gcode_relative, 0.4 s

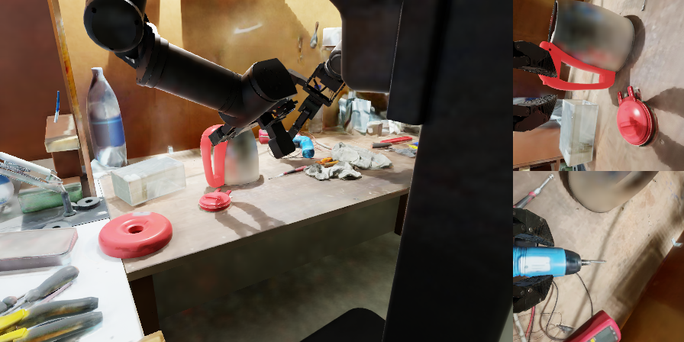R 429 -144 84, 48 24 -84, 58 -81 10, 41. L 329 176 159, 80 13 -59, -24 97 -10, 29. Camera -434 573 410, 77 -52 -37, -56 -83 0

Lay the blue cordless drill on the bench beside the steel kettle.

T1 G91 G1 X31.9 Y31.4 Z-5.7 A-0.2 B0.2 C1.0 S0.0
T2 G91 G1 X0.0 Y0.0 Z0.0 A0.0 B0.0 C0.0 S29.7
